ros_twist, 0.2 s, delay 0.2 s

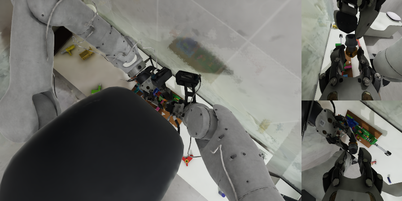R 298 -19 243, 8 45 -89, 55 -77 -34, 35. L 296 11 197, -12 -95 -29, -98 8 16, 34. Camera 156 -38 994, 14 12 -98, 65 -76 0

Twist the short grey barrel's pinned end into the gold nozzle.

right_twist: {linear: {x: 0.000, y: -0.001, z: 0.006}, angular: {x: 0.00, y: 0.00, z: 0.00}}
right_gripper: {position: 0.034}
left_twist: {linear: {x: 0.000, y: 0.000, z: 0.000}, angular: {x: 0.00, y: 0.00, z: 0.00}}
left_gripper: {position: 0.000}
